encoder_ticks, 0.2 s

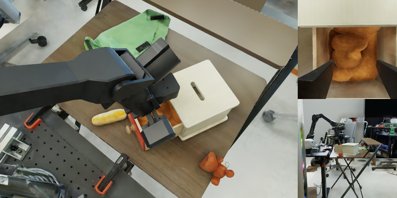R joints -13 111 77 -38 3 12, 412 -107 100, 29 -13 -95, -43 -90 -1, 59. Camera 243 -241 610, 34 29 -90, 65 -76 0
1897,3313,2930,1614,2085,2179,59

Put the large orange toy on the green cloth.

1893,3347,2918,1659,2084,2175,58
